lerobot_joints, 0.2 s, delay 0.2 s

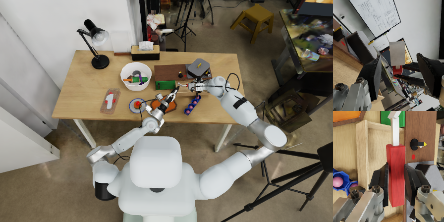R joints 38 32 -63 94 17 -20 -48, 646 -186 209, 58 35 -73, 76 9 64, 21. L joints 29 -65 24 -101 -98 -19 -10, 610 -94 218, 82 -55 17, -37 -29 88, 43. Camera -146 -24 1243, 50 -1 -87, 2 -100 2
{"right_j1.pos": 37.8, "right_j2.pos": 32.5, "right_j3.pos": -63.4, "right_j4.pos": 94.0, "right_j5.pos": 17.1, "right_j6.pos": -20.3, "right_j7.pos": -47.8, "right_grip.pos": 21, "left_j1.pos": 28.9, "left_j2.pos": -65.1, "left_j3.pos": 24.2, "left_j4.pos": -101.5, "left_j5.pos": -98.1, "left_j6.pos": -18.6, "left_j7.pos": -10.2, "left_grip.pos": 44}

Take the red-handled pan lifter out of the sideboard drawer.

{"right_j1.pos": 37.9, "right_j2.pos": 32.5, "right_j3.pos": -63.4, "right_j4.pos": 94.0, "right_j5.pos": 17.1, "right_j6.pos": -20.3, "right_j7.pos": -47.8, "right_grip.pos": 0, "left_j1.pos": 25.1, "left_j2.pos": -70.2, "left_j3.pos": 24.6, "left_j4.pos": -95.3, "left_j5.pos": -97.8, "left_j6.pos": -18.3, "left_j7.pos": -10.9, "left_grip.pos": 38}
